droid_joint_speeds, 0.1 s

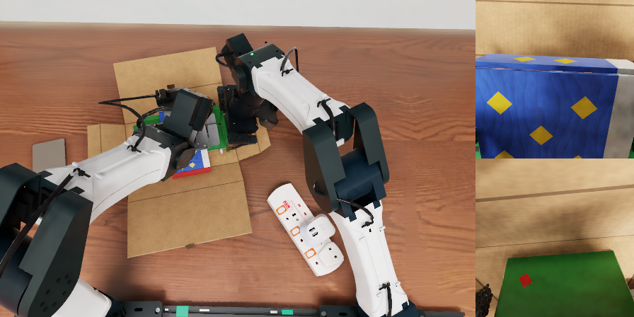R joints 29 140 118 -60 -21 110, 421 35 45, -6 36 -93, -98 -21 -1, 102. L joints -26 101 55 -10 -22 -32, 397 136 79, 62 13 -77, 21 -98 0, 103. Camera 43 1 750, 39 1 -92, 2 -100 -1

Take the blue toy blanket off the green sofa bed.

[0.00, 0.00, 0.00, -0.01, 0.00, 0.00, 0.40, 0.03, 0.00, -0.04, 0.06, 0.06, -0.01, 0.25]
